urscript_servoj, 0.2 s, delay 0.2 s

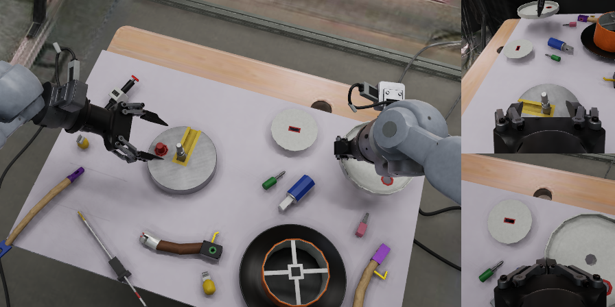R joints 27 64 -88 78 136 -33 28, 581 -63 95, 25 17 -95, 30 -95 -9, 3. L joints 33 -26 15 -76 -27 -5 57, 487 283 115, 24 -70 -68, -97 -24 -10, 71. Camera 156 30 983, 37 12 -92, 32 -95 0
servoj([0.4662, 1.1256, -1.5354, 1.3605, 2.3752, -0.5743, 0.4943]) # right
rq_move(247) # right
servoj([0.5789, -0.4556, 0.2583, -1.3282, -0.4752, -0.0885, 0.9979]) # left
rq_move(54) # left

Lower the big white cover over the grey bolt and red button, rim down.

servoj([0.4658, 0.8663, -1.4933, 1.5631, 2.3362, -0.4437, 0.1795]) # right
rq_move(255) # right
servoj([0.4553, -0.5827, 0.2735, -1.3399, -0.3837, -0.2884, 1.1231]) # left
rq_move(52) # left
